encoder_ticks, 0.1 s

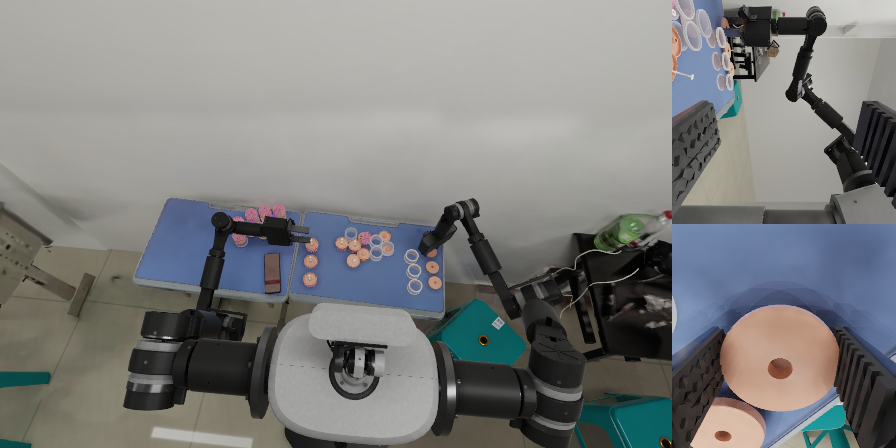R joints -50 69 56 -76 36 100 -13, 558 -314 25, 0 0 -100, 61 -79 0, 49. L joints -103 -88 94 -93 -92 88 -15, 487 171 207, -4 -100 0, -1 0 100, 66. Camera -91 36 1301, 50 3 -87, 8 -100 1
1474,2834,2684,1188,2459,3187,1905,49,881,1047,3115,994,996,3048,1880,66

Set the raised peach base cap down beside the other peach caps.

1466,2839,2695,1189,2450,3191,1894,44,881,1047,3115,994,996,3048,1880,66
